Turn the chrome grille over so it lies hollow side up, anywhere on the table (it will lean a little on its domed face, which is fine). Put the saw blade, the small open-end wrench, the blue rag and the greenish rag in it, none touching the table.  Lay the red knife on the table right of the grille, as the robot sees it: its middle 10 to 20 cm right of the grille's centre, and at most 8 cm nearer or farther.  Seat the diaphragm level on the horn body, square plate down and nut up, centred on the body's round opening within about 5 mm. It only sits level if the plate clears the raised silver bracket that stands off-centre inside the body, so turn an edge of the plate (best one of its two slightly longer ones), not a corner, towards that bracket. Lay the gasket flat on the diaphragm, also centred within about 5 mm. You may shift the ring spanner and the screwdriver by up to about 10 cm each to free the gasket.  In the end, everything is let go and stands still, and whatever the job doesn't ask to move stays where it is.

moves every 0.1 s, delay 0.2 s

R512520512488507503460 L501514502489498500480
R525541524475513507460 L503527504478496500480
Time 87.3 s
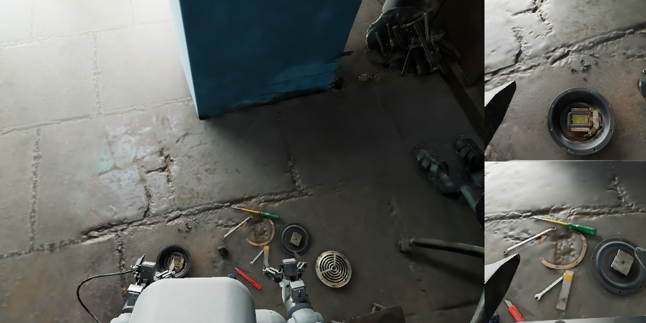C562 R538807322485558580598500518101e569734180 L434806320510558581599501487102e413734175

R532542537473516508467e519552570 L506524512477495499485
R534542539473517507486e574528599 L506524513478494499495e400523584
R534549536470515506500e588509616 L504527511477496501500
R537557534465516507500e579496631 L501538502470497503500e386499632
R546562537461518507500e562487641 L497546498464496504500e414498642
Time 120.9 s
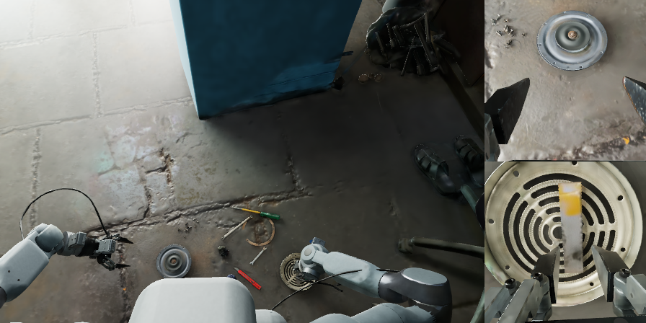C562 R565855309500600498591500458031e614718272 L407822323569572501502499400081e353704257

R427501531501514502500e464543523
R436504533501515501500e461543519
R437508530501515500500
R436509529501513500500
R463505518500507500500
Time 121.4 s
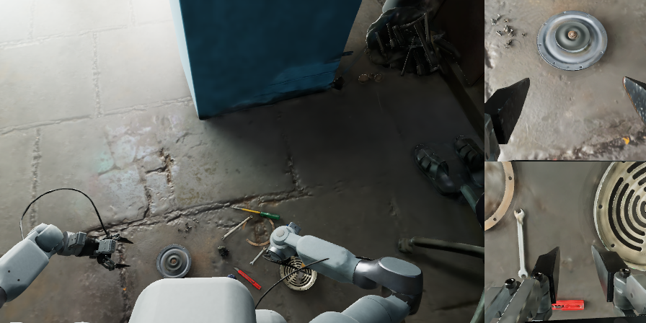C562 R536850323498600500579501439031e603728280 L407822323569572501502499400081e353704257

R492501511
R507501505
R502499502e500502497
R501499502
hold
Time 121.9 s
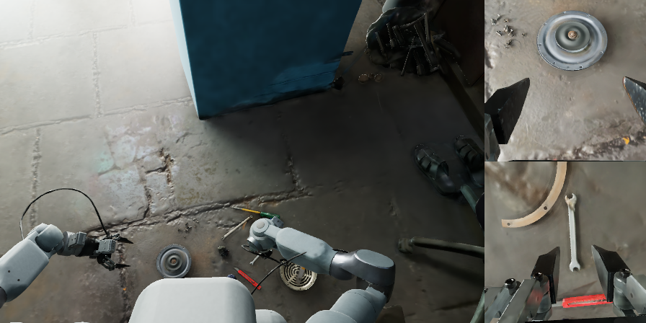C562 R523852329499600500573501432031e592736286 L407822323569572501502499400081e353704257

hold
hold
R500514500
R499529500
R500529498
R503521497
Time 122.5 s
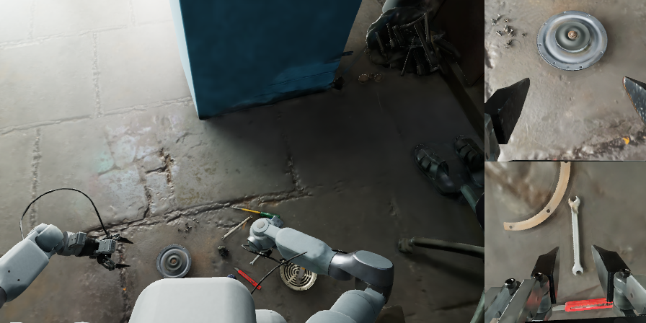C562 R523855330498600501573502432031e591738286 L407822323569572501502499400081e353704257

R503512500
R501509499
R500505499
R500502499
hold
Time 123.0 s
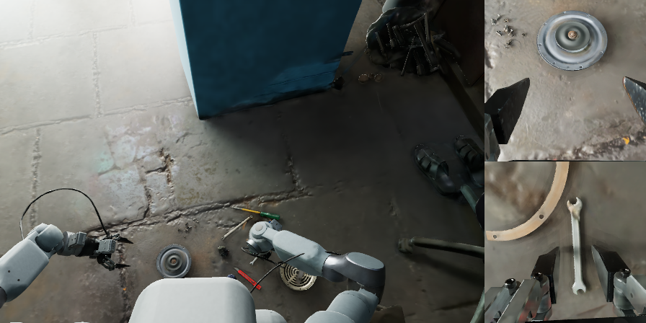C562 R523863330498600500573501432031e587741286 L407822323569572501502499400081e353704257

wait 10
R500501499500499500468
R500501499500499500468
R500501499500500500478
R500500499500500500494
R500486499500500500494
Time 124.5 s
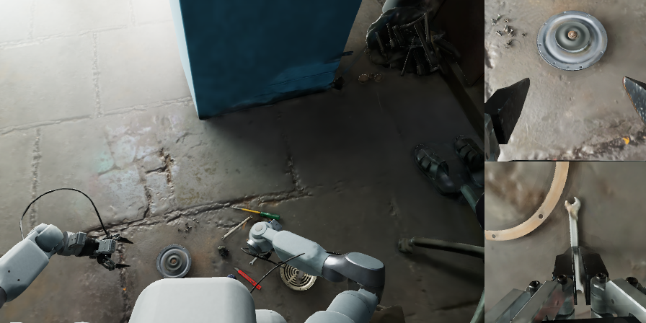C562 R523863330498600500574501432006e588740285 L407822323569572501502499400081e353704257

R500472499500500500494
R516465496500495501494
R532465492501491501494
R554479483501488500494
R557490478500485500494e542473469
